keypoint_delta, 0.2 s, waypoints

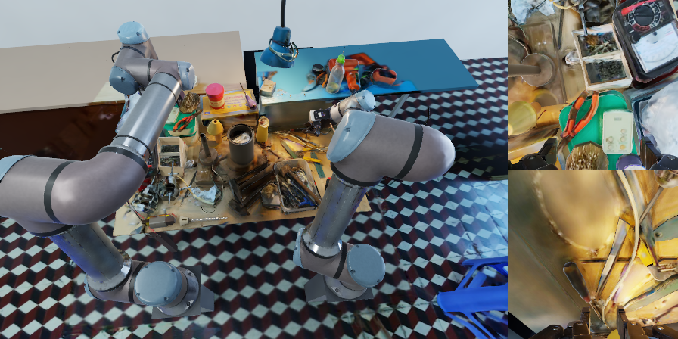R 225 919 750, -54 80 26, -32 9 -94, 31. L -336 737 730, 2 99 13, -98 0 18, 87. Camera 1006, -1 86 50, 100 1 0

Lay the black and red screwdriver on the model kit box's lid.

R512505511498498501497498492 L500500500495500501504500499
